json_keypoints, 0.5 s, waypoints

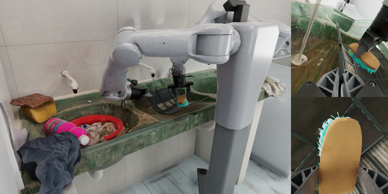R 315 5 22, -7 -14 -99, 56 81 -15, 50. L 389 169 46, 2 -94 -33, -87 -18 46, 3. Camera -433 753 454, 77 -51 -38, -55 -83 0
{"right": {"points": [323.3, 21.5, 140.3, 295.8, -23.6, 27.0, 334.9, 33.0, 16.4]}, "left": {"points": [387.3, 282.5, 85.3, 379.2, 167.3, 50.9, 399.3, 171.4, 40.2]}}

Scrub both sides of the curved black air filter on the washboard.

{"right": {"points": [308.4, 71.2, 145.5, 292.5, 42.6, 28.9, 310.3, 69.4, 24.5]}, "left": {"points": [387.1, 282.1, 85.5, 380.1, 167.2, 50.1, 397.5, 170.8, 40.8]}}
